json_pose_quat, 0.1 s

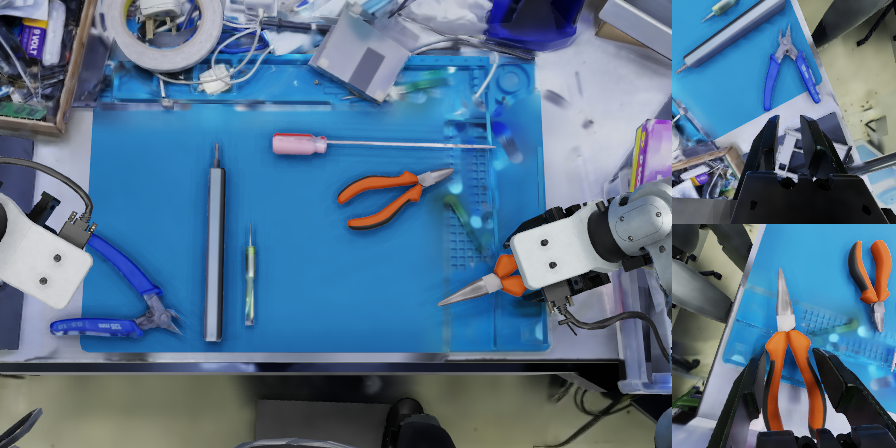R 264 -193 35, -17 50 -85, 94 33 0, 47. L 240 250 93, -13 -23 -97, -89 46 1, 21. Camera 141 5 847, 19 -1 -98, 4 -100 2
{"right": {"position": [0.264, -0.193, 0.035], "rotation": [0.224, -0.556, -0.784, -0.160], "gripper": 0.047}, "left": {"position": [0.240, 0.250, 0.093], "rotation": [0.116, 0.514, -0.847, 0.064], "gripper": 0.021}}

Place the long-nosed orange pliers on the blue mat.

{"right": {"position": [0.263, -0.185, 0.035], "rotation": [0.220, -0.574, -0.772, -0.165], "gripper": 0.004}, "left": {"gripper": 0.022}}
